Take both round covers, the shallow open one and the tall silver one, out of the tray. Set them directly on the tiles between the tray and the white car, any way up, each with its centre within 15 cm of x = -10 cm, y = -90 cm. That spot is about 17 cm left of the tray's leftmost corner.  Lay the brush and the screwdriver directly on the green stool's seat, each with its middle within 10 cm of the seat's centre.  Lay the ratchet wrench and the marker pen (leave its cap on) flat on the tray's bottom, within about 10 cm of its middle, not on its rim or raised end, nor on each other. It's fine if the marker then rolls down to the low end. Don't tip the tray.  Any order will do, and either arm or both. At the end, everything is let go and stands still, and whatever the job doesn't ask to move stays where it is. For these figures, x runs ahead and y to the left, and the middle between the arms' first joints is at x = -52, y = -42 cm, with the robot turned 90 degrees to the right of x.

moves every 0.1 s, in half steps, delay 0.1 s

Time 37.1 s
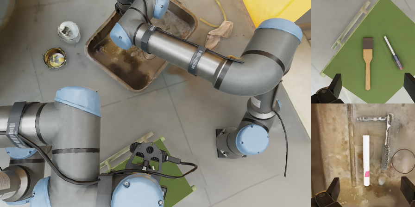C576 R492727392509599510579499438087 L502669233500600500596500471087

done
